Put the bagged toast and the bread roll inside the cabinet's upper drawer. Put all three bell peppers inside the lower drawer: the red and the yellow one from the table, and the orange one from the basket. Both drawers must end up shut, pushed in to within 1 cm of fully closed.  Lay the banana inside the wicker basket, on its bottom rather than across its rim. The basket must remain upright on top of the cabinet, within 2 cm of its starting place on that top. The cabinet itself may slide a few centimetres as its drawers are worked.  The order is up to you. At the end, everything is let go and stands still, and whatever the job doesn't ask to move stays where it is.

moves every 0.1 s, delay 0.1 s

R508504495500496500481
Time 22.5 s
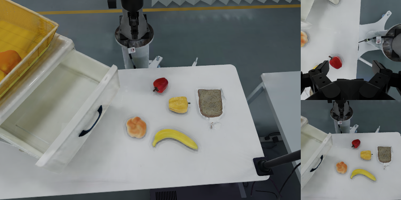C562 R485638401498600502489498599085e473555518

R517509490500491500481
R535518480500482500484
R550528471500475500494
R563536463501469499500
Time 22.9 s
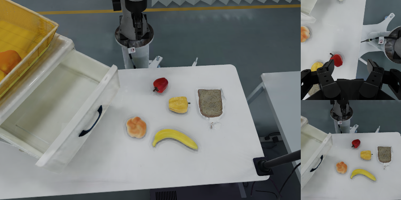C562 R489640399497600500480500598066e473554515

R570541458503465499500
R573543454503463499500
R574544451504463499500
R575544450504464499500
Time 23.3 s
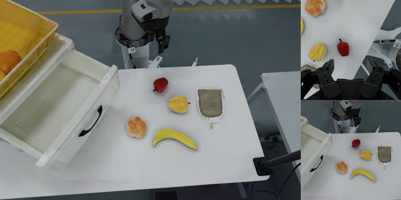C562 R509650389497600498447501585066e474549498

R575544450504464499500
R576544449503464499500
R576545449503464499500
R575545449502465499500
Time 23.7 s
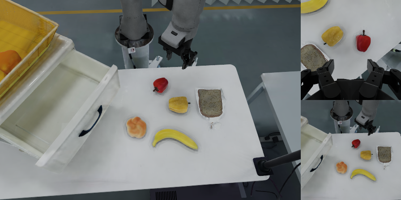C562 R530660377499600499420500561066e482548474

R575545448502465500500
R572545449501465501500
R571544449501466501500
R563540454501470500500
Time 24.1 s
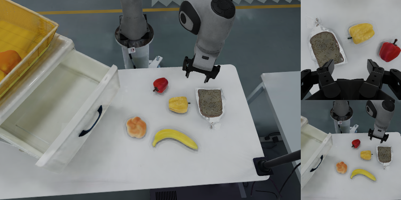C562 R552671365500600500405500530066e492554454

R556536458501474500500
R542528466500480501500
R531522473500484501500
R519514482501490501500
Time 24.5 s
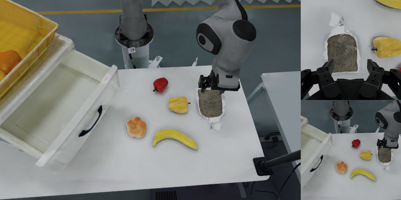C562 R567680355501600500400501506066e501563439

R510508489501494502500
R504504493501496502500
R501503496501497502500
R500503498501497502500
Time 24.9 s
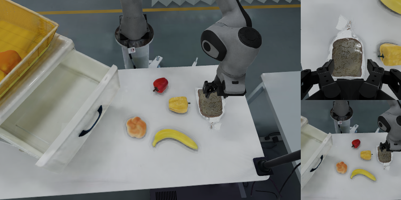C562 R571682352502600500400502501066e503567435

R500504499501497502500
R500504499
R501504499
R500502499
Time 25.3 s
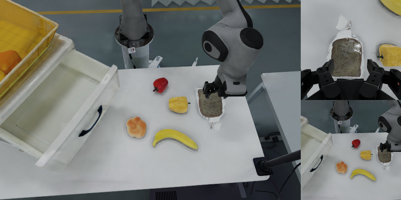C562 R571683352500600500400500499066e503567435

hold
hold
hold
hold
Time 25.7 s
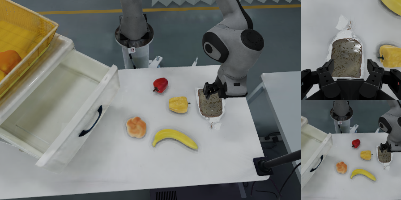C562 R571683352500600501400500498066e504568434

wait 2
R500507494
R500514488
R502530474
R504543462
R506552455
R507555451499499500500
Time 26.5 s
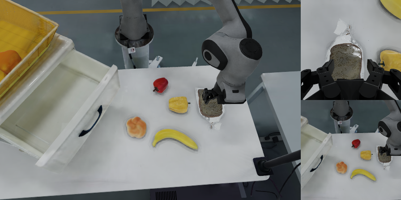C562 R570690346499600501400499498066e505573429

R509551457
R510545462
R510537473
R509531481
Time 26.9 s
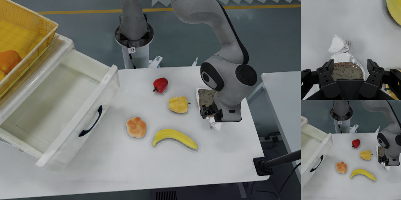C562 R570704336498600503400499498066e508586420

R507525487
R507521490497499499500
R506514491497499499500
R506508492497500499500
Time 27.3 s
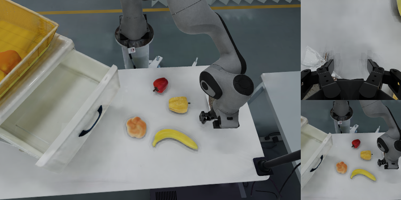C562 R571712334499600503400499498066e510592417

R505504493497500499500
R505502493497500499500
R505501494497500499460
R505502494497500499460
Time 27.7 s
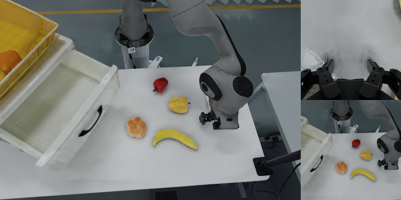C562 R571713334499600503400499498064e510593416

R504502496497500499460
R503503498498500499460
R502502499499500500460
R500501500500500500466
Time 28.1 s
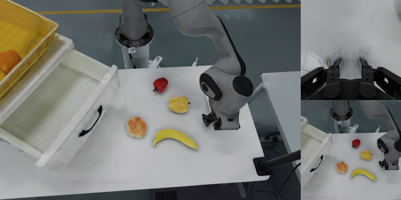C562 R572713332500600501400500497030e511594416

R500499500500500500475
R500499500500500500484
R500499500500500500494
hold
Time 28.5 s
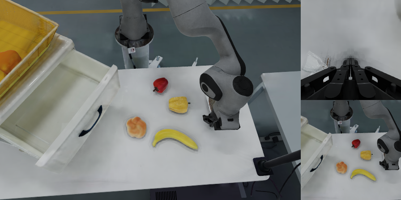C562 R573713332499600500400499497001e511594417

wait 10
R500490501
R500480501
R508468502500501500540
R515457505501502500540
R525458510502504500540
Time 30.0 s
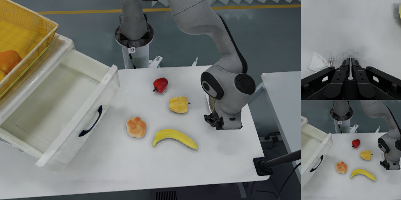C562 R574709331500600499400500497009e511592417

R532463513502506500540
R530474513503506500540
R525484512503506500535
R513492509503505500526
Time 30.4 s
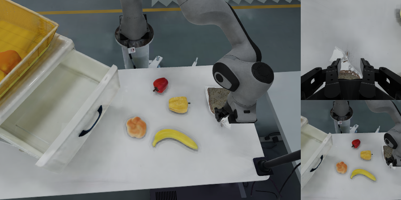C562 R583698333500600498400500499044e513590420

R505497505503504500518
R500500504503504500509
R499501503503503500500
R499501503503503500500
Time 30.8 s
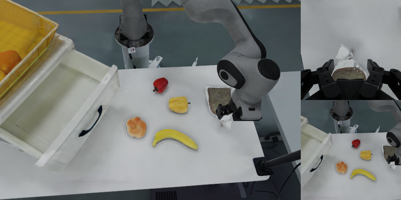C562 R585697334500600498400500500066e515590421

R499501503503503500500
R499501502503503500500
hold
hold
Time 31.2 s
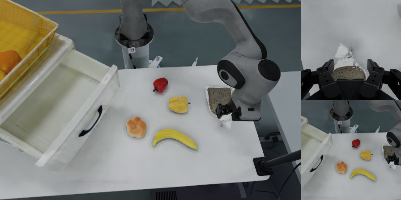C562 R585697334499600500400499502066e515590421

R502501500
R502501501
hold
hold
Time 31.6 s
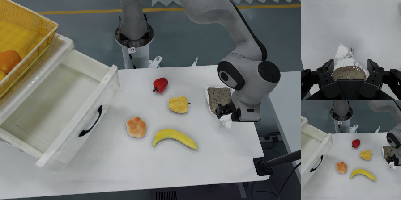C562 R585697334500600501400500503066e515591420

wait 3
R499508500499498500500
R500516500499496500500
R500528499499495500500
R501537498499493500500
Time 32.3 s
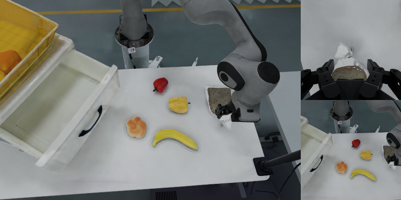C562 R585699335500600502400500503066e515592420

R501537496498493500500
R502534494497494500500
R502526492497495500500
R502520491496496500500
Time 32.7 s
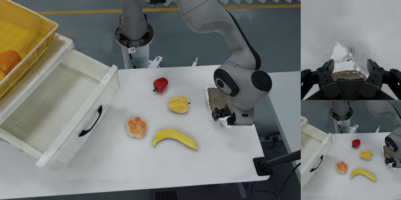C562 R585709337499600504400499501066e516596418

R502511491496496500500
R502505491496496500500
R501502492496496500500
R501501492496496500500
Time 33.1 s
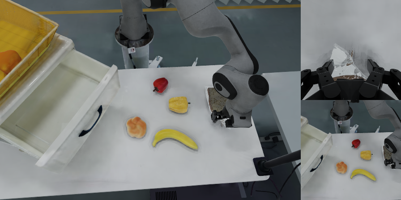C562 R585713336500600504400500501066e516599417

R501501493496496500460
R501502493496496500460
R500502495496496500460
R500502497498497500460
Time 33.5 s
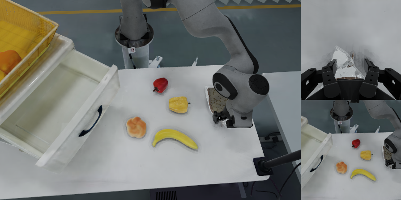C562 R585713335500600502400500499049e516599417

R499501499499498500460
R499500500499499500465
R499500500499500500475
R498500501500500501482
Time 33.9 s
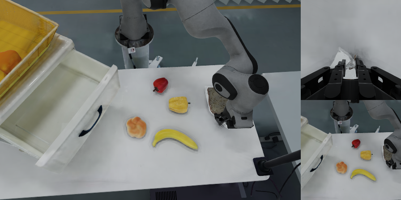C562 R586713334500600500400500497018e517600417

R498500502500500501482
R498500502500500501482
R498500502
R498500502
R499499502
R499499502
R499499502
R499499501
R499498501
R499498501
R499498501
R499498501
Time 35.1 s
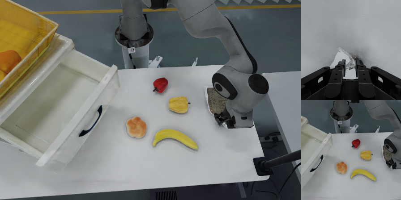C562 R585714334500600500400500496018e517599417

hold
hold
hold
hold
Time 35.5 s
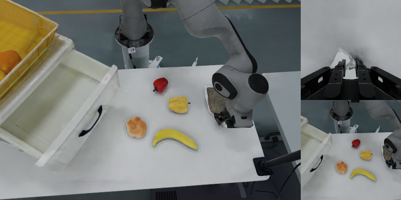C562 R585713334499600500400499496018e517599417

hold
R500489500
R500479500500502500490
R495462502500507500490
R490448505501513500490
R478438511502524501490
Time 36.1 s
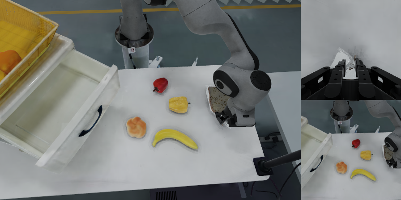C562 R585708333500600498400500500018e516595419

R470433517503533500490
R460428523503543500490
R455426527503550500490
R452425530504553499490
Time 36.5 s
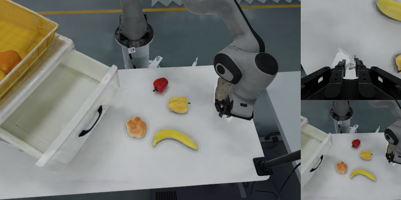C562 R577688334498600498406499533018e511582425

R452425531504555499490
R452428531504555499490
R453431530503556499490
R454436528503556498490
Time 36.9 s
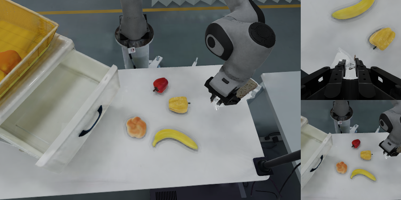C562 R562665339497600499438499578018e503566437

R455439526503556498490
R455443524503555497490
R456445522503555497490
R456448520503555497490
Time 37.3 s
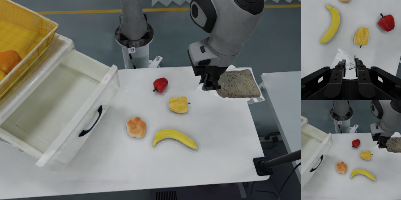C562 R546645344498600501491499600018e495556448

R456449518503555497490
R455451516503555496490
R455453515503555496490
R454454513502555496490
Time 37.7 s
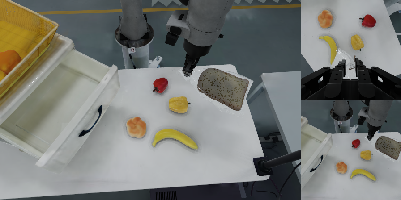C562 R530630347499600502547499588018e487551457

R454456512502555496490
R451458510502554495490
R449460509502554495490
R443464505502554495490
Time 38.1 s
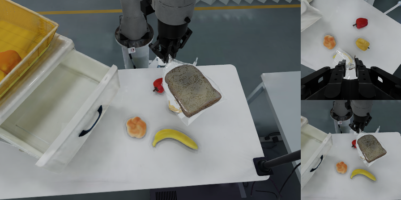C562 R512616349502600501588498548017e481549465

R438467503501554495490
R432476497501551496490
R428484493501547496490
R427498487501539497490
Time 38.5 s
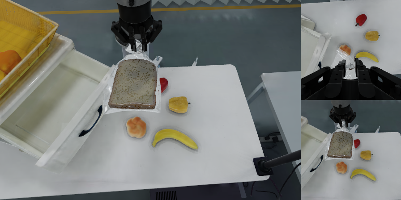C562 R489607349504600498600496494017e476548470

R427508482501531497490
R431521475501521497490
R434531468500514498490
R436538462500509498490
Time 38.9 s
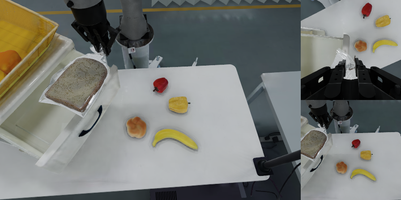C562 R464610348505600497592495462017e473548468

R436542459500505498490
R440543458500503498490
R443542458
R459548463499500499490
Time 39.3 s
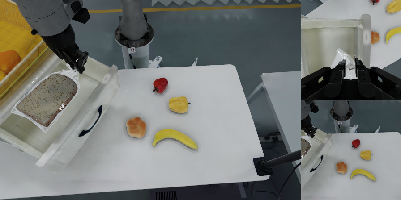C562 R443623341505600498588495453017e472550459

R472554468
R488561474
R498566480498497499490
R503564485498497498490
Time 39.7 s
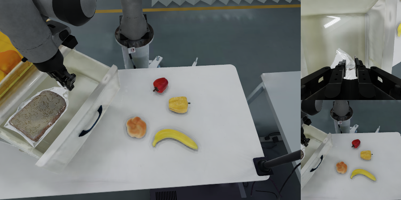C562 R433639336504600498587495451017e471554448

R504559488498497498490
R504549489498497498490
R504541489498497498490
R504537488497497498490
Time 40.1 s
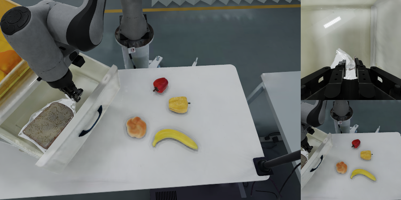C562 R432657335504600499587496451017e472557443

R504536488497497498490
R503532488497497498490
R503529489498497498490
R502520488498498498490
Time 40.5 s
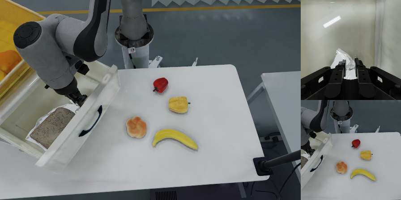C562 R433667336504600499587496452017e472559440

R502512488498498497490
R503506487497498497520
R503503487497497498520
R503503488497497498520
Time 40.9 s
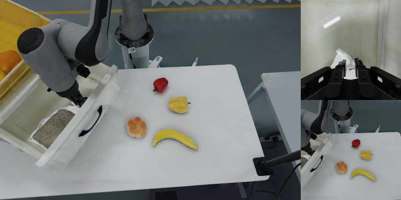C562 R433670336504600499587496451021e472560438

R503503488498497498512
R502503490498498498500
R500503492
R499502493
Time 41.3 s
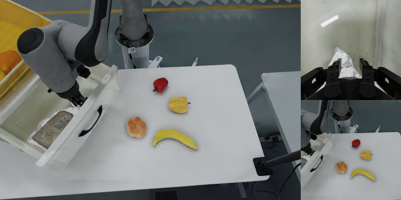C562 R434670334506600497588493453037e472560438

R499501495
R499500497
hold
hold
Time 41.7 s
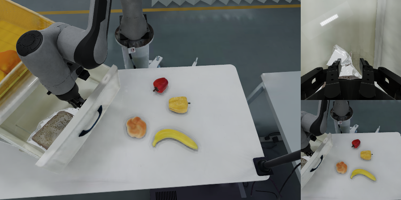C562 R433671332506600496588493454037e471561436

hold
R501499502
R501499502
R501499502
R501499502
R501499502
R501499502
R501499502
R501499502
R501499502
R501499502
R501499502
R501499502
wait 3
R500488501
R500478501
R500454500
